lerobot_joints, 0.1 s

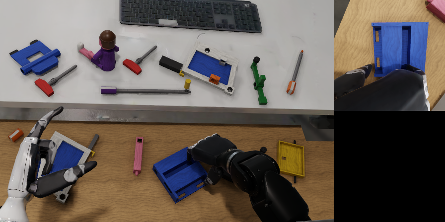R joints -22 -2 25 7 -80 6 47, 401 -4 -77, -8 15 -98, 85 53 1, 62, tips -22 77 170, -24 153 176, -27 102 120, -46 104 116, -64 103 111. L joints 11 22 10 -21 -18 -4 -11, 325 260 174, 53 -83 15, 81 55 21, 93, tips -8 65 166, -8 171 173, 7 99 122, 26 105 118, 44 109 116. Camera 8 192 713, 57 -13 -81, -2 -99 14
{"right_j1.pos": -21.7, "right_j2.pos": -1.6, "right_j3.pos": 25.1, "right_j4.pos": 6.7, "right_j5.pos": -80.4, "right_j6.pos": 5.7, "right_j7.pos": 47.3, "right_grip.pos": 65, "right_thumb_x.pos": -22.2, "right_thumb_y.pos": 77.3, "right_thumb_z.pos": 169.7, "right_index_x.pos": -23.8, "right_index_y.pos": 152.7, "right_index_z.pos": 176.0, "right_middle_x.pos": -27.0, "right_middle_y.pos": 101.9, "right_middle_z.pos": 120.4, "right_ring_x.pos": -45.6, "right_ring_y.pos": 104.1, "right_ring_z.pos": 115.9, "right_little_x.pos": -63.9, "right_little_y.pos": 102.5, "right_little_z.pos": 111.1, "left_j1.pos": 11.3, "left_j2.pos": 21.7, "left_j3.pos": 10.1, "left_j4.pos": -21.5, "left_j5.pos": -18.1, "left_j6.pos": -4.3, "left_j7.pos": -11.3, "left_grip.pos": 100, "left_thumb_x.pos": -7.5, "left_thumb_y.pos": 65.2, "left_thumb_z.pos": 166.2, "left_index_x.pos": -8.4, "left_index_y.pos": 170.9, "left_index_z.pos": 173.4, "left_middle_x.pos": 6.6, "left_middle_y.pos": 99.2, "left_middle_z.pos": 121.5, "left_ring_x.pos": 25.7, "left_ring_y.pos": 105.5, "left_ring_z.pos": 118.1, "left_little_x.pos": 44.3, "left_little_y.pos": 108.6, "left_little_z.pos": 115.7}

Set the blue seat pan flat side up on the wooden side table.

{"right_j1.pos": -21.3, "right_j2.pos": -1.3, "right_j3.pos": 25.3, "right_j4.pos": 8.2, "right_j5.pos": -80.4, "right_j6.pos": 5.7, "right_j7.pos": 46.2, "right_grip.pos": 63, "right_thumb_x.pos": -22.2, "right_thumb_y.pos": 77.2, "right_thumb_z.pos": 169.7, "right_index_x.pos": -23.8, "right_index_y.pos": 152.8, "right_index_z.pos": 176.0, "right_middle_x.pos": -27.0, "right_middle_y.pos": 101.9, "right_middle_z.pos": 120.4, "right_ring_x.pos": -45.6, "right_ring_y.pos": 104.1, "right_ring_z.pos": 115.9, "right_little_x.pos": -63.9, "right_little_y.pos": 102.5, "right_little_z.pos": 111.1, "left_j1.pos": 11.3, "left_j2.pos": 21.7, "left_j3.pos": 10.1, "left_j4.pos": -21.5, "left_j5.pos": -18.1, "left_j6.pos": -4.3, "left_j7.pos": -11.3, "left_grip.pos": 100, "left_thumb_x.pos": -7.5, "left_thumb_y.pos": 65.2, "left_thumb_z.pos": 166.2, "left_index_x.pos": -8.4, "left_index_y.pos": 170.9, "left_index_z.pos": 173.4, "left_middle_x.pos": 6.6, "left_middle_y.pos": 99.2, "left_middle_z.pos": 121.5, "left_ring_x.pos": 25.7, "left_ring_y.pos": 105.5, "left_ring_z.pos": 118.1, "left_little_x.pos": 44.3, "left_little_y.pos": 108.6, "left_little_z.pos": 115.7}
